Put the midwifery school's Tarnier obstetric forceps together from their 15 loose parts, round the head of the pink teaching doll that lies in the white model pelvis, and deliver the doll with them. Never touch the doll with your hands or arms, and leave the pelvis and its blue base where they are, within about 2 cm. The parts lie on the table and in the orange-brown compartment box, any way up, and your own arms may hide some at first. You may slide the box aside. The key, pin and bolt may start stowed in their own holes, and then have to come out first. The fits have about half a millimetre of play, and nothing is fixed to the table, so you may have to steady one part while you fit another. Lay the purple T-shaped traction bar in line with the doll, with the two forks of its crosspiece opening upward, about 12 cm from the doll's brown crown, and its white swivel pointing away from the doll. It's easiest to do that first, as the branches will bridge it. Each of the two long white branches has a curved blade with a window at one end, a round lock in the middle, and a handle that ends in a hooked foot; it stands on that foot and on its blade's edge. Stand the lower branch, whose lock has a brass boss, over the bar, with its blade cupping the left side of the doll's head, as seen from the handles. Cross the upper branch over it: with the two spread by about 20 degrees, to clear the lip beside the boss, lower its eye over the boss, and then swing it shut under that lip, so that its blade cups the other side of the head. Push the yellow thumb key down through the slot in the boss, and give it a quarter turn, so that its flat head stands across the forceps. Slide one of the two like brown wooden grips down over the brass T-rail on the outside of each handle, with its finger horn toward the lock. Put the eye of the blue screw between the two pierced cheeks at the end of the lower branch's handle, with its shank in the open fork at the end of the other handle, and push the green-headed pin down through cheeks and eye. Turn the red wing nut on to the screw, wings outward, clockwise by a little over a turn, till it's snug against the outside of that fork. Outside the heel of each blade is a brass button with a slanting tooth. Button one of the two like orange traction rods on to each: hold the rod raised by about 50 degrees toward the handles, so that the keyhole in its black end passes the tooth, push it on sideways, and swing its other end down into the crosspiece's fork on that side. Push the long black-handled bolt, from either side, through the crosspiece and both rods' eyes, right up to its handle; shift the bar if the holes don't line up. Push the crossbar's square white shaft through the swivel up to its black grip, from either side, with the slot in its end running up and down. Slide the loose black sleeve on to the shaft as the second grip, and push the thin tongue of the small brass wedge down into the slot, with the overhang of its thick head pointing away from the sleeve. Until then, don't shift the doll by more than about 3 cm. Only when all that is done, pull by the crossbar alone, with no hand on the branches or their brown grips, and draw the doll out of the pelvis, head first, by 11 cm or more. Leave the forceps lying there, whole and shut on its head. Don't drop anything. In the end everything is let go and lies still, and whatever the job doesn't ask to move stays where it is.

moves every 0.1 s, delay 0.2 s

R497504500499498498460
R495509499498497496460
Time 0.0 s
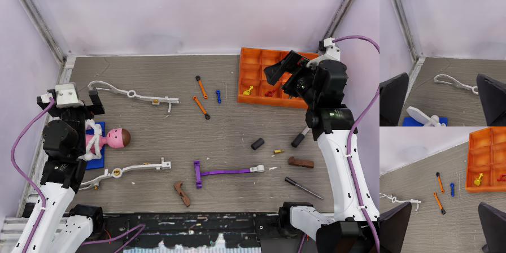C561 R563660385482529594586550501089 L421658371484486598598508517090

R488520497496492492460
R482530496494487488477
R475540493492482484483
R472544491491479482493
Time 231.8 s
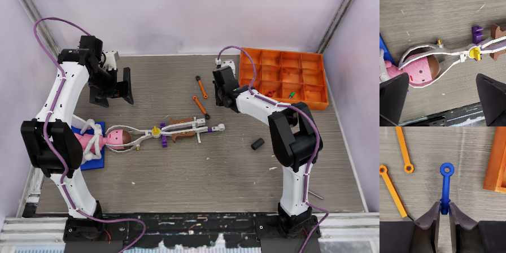C561 R529727405498571570600497506013 L444701387528592528596472495089

R508492462500507498490 L547508529504506483500
R510495454499507498490 L553509531505507481500
R506492464500505498490 L546508526504506483500
R497487470503500500490 L548509523503507482500
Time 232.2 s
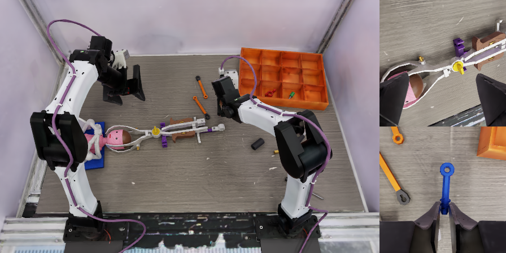C561 R532728393504573568600495500013 L453705394540587528591461492089

R490485472505495502490 L550508522503507481500
R485486465506491502490 L556509523503508479500
R486485477506492503490 L547507519503507483500
R481482487507490504490 L548506516503508482500
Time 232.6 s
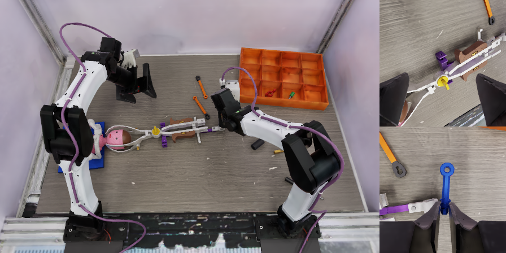C561 R531727382502573569600494503013 L463710398552581526585449489089

R478483492508488505490 L550505516503509481500
R475485489508485505490 L554506515502510479500
R474499488507484504490 L559511512500512478500
R475511493507485504490 L561512508499513477500
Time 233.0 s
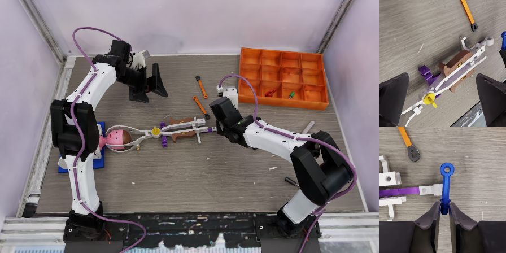C561 R527724377494569573599497510013 L474713401564574523577438485089

R479518496506488504490 L555508506500512478500
R477515499504491503490 L554506503500512477500
R474508503503493503490 L551503500500512478500
R473501505503494502490 L548503499500512479500
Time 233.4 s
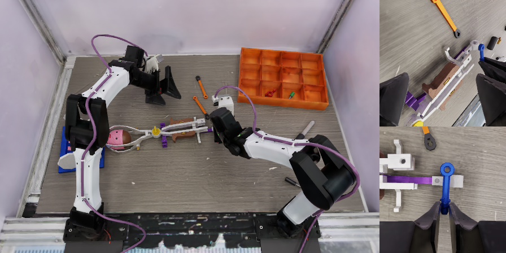C561 R523730374486566574598499519013 L486719402576563515565426482089

R478498505502495502490 L539501498501511483500
R483493506502497502490 L534500497501510484500
R486490507503497502490 L529498497501510486500
R487490507503497502490 L528498496501509486500
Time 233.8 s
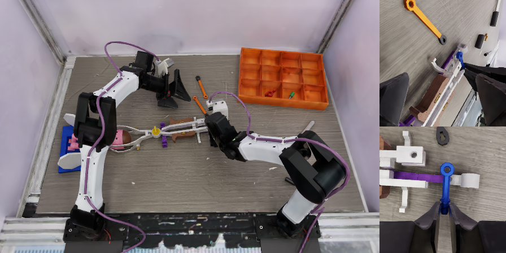C561 R519733373484566574597499522013 L495722401584554508554418480089

R488491505502498502490 L526501495500509488500
R489492505502498502490 L525502493500509489500
R490493504502498501490 L523502493500509490500
R495497502 L522502494500508490500
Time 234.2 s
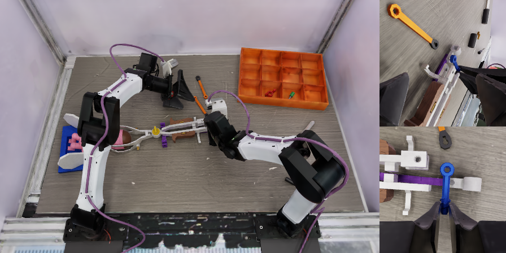C561 R517731375482564575597500523013 L499723401588547505547414478089

R498500500 L521501494500508490500
L520500495500507490500
L517499495500507492500
L515498496501506493500
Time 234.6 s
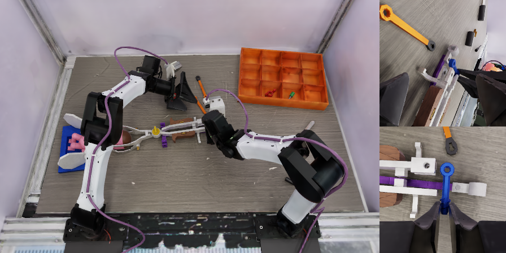C561 R516730375481563575597501524013 L502724400590543502543412478089

L513498496501505494500
L512498496501505494500
L512498496501505494500
L511499496500505495500
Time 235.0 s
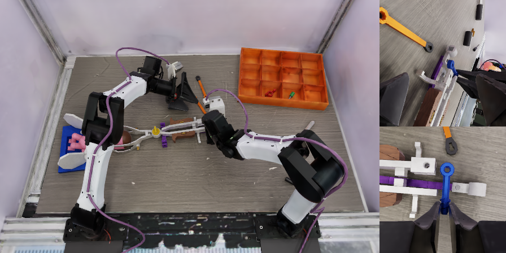C561 R516730375481563575597500524013 L503724400591542501541411477089

L508500497500503497500
L503499499
L500498501
L498498502
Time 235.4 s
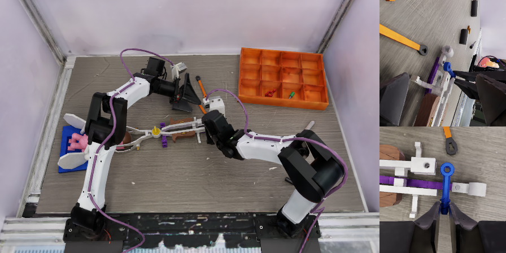C561 R516730375481563575597500524013 L506724398593538497536410476089

L498499501
L498499501
hold
R498500500
R496501499
R496501499
R498502499
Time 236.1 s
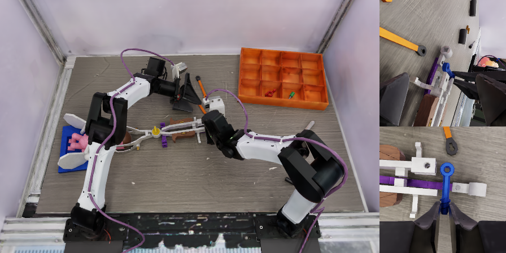C561 R516730375481563575597500524013 L506724398593537497535410476089

hold
hold
hold
hold
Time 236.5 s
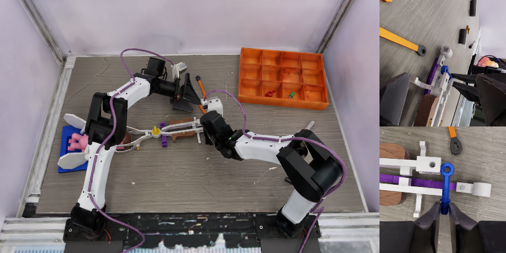C561 R515730375481563575597500525013 L506724398593537497535410476089

hold
R500499501
R499499500
hold
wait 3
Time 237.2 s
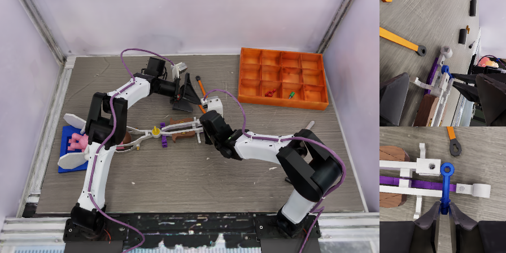C561 R515730375481563575597500524013 L506724398593537497535410476089

hold
R500502498
R500502498
R500501499
R500502499
hold
R500502499
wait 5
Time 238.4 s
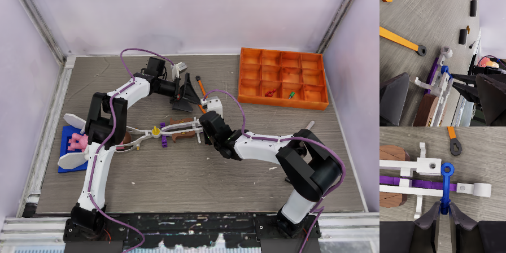C561 R514730375481563575597500524013 L506724398593538497536410476089

hold
hold
R501501499
hold
hold
hold
hold
R500501499
R499501499
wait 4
R498501499
R497500498
R498500499
hold
hold
hold
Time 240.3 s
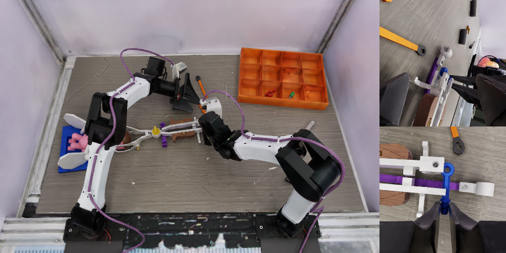C561 R514730374481563575597500525013 L506724398593538497536410476089

R498500500
R496500500499500499490
R494499500
R493499499
R495499498
R498500499
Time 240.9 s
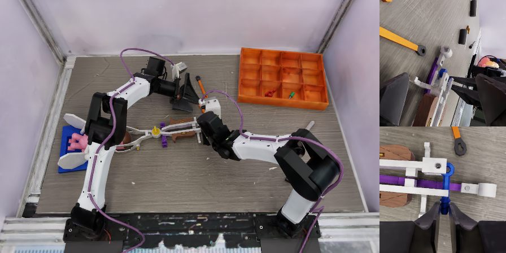C561 R512730374481563575597500525013 L506724398593538497536410476089

hold
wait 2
R498500500
R497500499499500498490
R495500499
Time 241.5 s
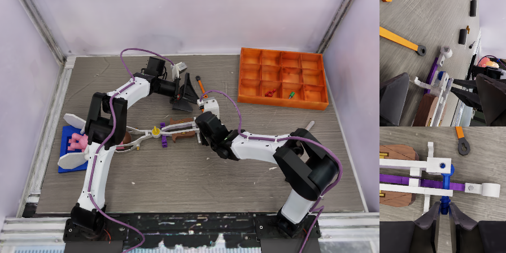C561 R511730374481563575597500525013 L506724398593538497536410476089

R495500498
R497500498
hold
hold
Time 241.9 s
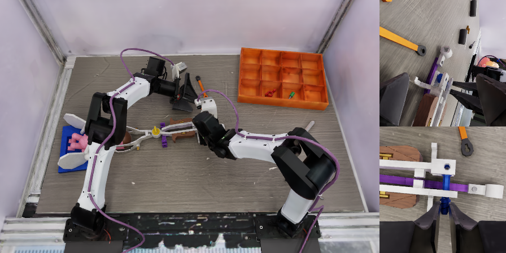C561 R510730374481564575597499525013 L506724398593538497536410476089

hold
R500500501
R501500502
R501500502
R501500502
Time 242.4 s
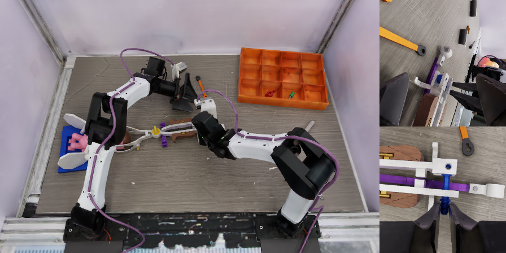C561 R510730374482564574597499525013 L506724398593538497536410476089

R501500502
R501500502
R501501501
hold
hold
hold
R502500502
R502500502
R501500502
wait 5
R501500502
R502500503
R502500502
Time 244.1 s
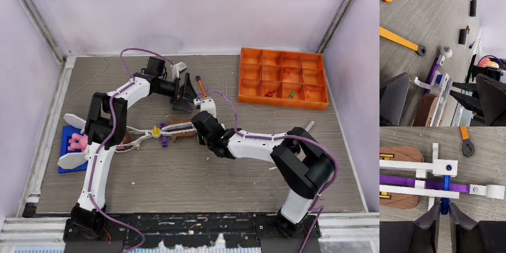C561 R510730374482564574597499525013 L506724398593538497536410476089

R501500502
hold
hold
R501500500500501500520
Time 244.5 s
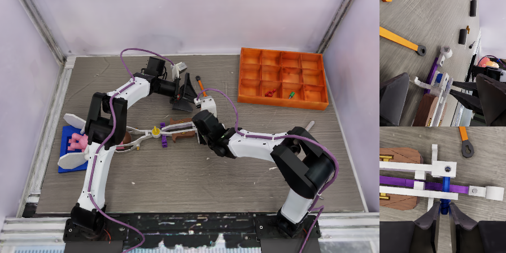C561 R510730375481564574597499526013 L506724398593538497536410476089

R501500500500501500520
R501500500500501500518
R500498500
R499497500
R499497500
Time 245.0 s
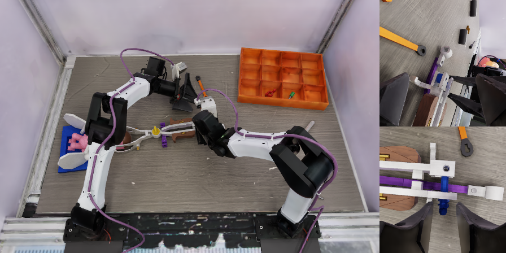C561 R510731375482565574597499525032 L506724398593538497536410476089

R499497500
R499497500
R499497500
R500495498
R500493497
R501485496
R503475496501502501500
R504457508499504501500
R505442520498507501500
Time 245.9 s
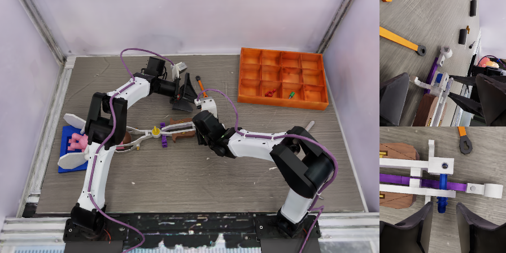C561 R511731374483566573597498525032 L506724398593538497536410476089

R512438531495509500500
R525445533491511498500
R537469527487511496500
R539492521484511495500
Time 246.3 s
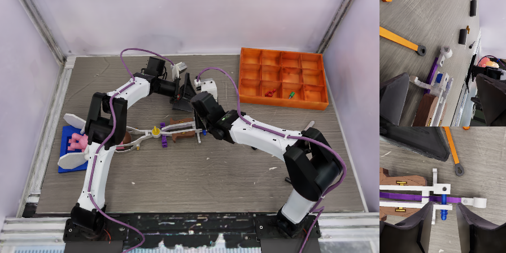C561 R510711383485564575598501519032 L506724398593538497536410476089

R537510516481509494500
R536518515481509495500
R535515517483509498500
R536513518485509500500
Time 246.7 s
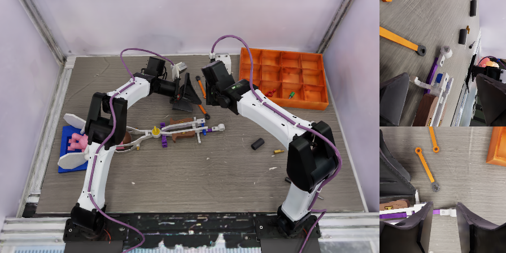C561 R523703396498572570600499504032 L506724398593538497536410476089

R536515518485510501500
R536518518486510501500
R535520516486509502500
R536522513486509502500
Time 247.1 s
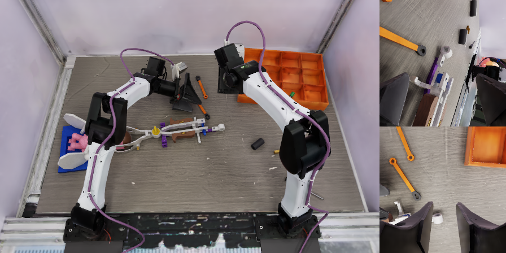C561 R535704405506579562600499492032 L506724398593538497536410476089

R537521512487509503500
R537520512487510504500
R538521510488510504500
R538521508488510505500
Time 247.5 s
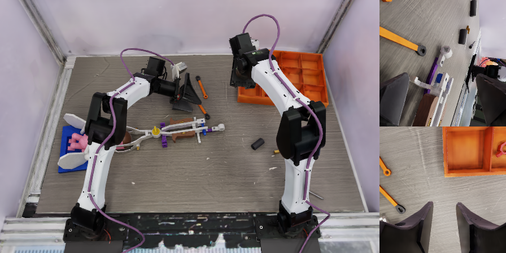C561 R548709412511584553598499481032 L506724398593538497536410476089

R538523505488510505500
R538522504488510506500
R539522503488510506500
R539523501488510506500
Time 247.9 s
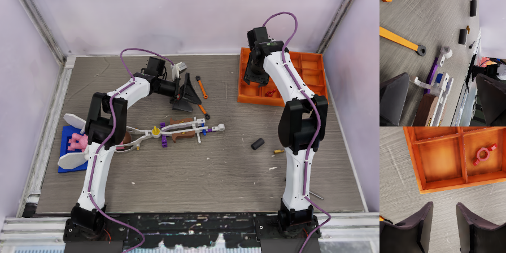C561 R561713417514589544595500469032 L506724398593538497536410476089

R539523497488510507500
R539523495488510507500
R538523493488510508500
R524518493491507506500
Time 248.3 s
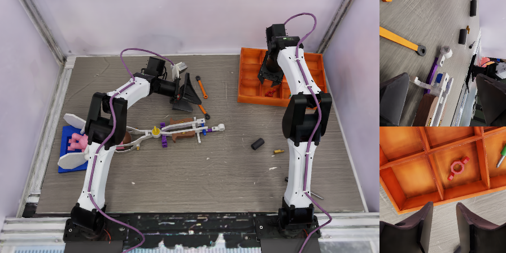C561 R576718419515592535591501458032 L506724398593538497536410476089

R523518490491507506500
R520518488491507507500
R522517491492507507500
R522518491492507507500
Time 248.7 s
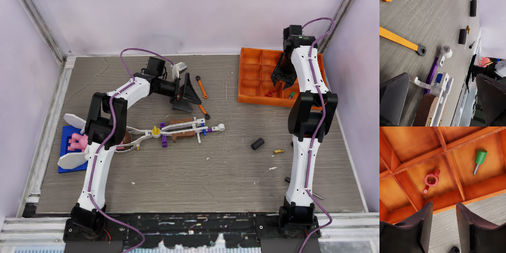C561 R586722419515595529587501451032 L506724398593538497536410476089

R516515490493505505500
R510513490493504505500
R505511491494503505500
R505510492495503505500
